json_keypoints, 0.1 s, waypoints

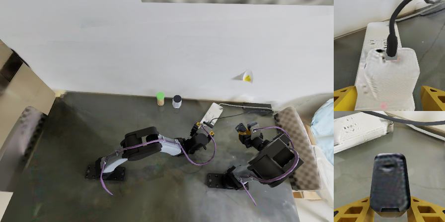R 258 -408 59, 76 39 -53, 47 -88 4, 28. L 266 -203 55, 77 -52 -36, -57 -82 -3, 62. Camera -112 -8 930, 48 3 -88, 7 -100 0
{"right": {"points": [166.8, -454.2, 122.2, 246.4, -386.8, 58.3, 269.2, -429.0, 60.2]}, "left": {"points": [172.7, -140.4, 97.5, 242.5, -236.7, 53.7, 288.9, -169.5, 56.0]}}

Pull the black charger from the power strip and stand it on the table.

{"right": {"points": [165.5, -481.2, 109.9, 254.4, -429.3, 46.3, 265.9, -459.0, 46.1]}, "left": {"points": [144.7, -122.0, 129.9, 214.5, -220.4, 90.7, 261.3, -153.1, 91.0]}}
